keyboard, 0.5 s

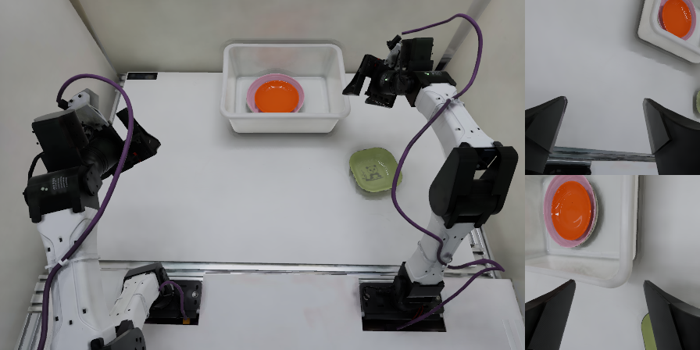R 269 683 610, -35 66 67, 89 45 1, 79. L -271 581 363, 7 59 81, 89 -41 22, 87. Camera 877, 0 89 46, 100 0 0

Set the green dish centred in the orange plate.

R> d42 f19 s35 q1
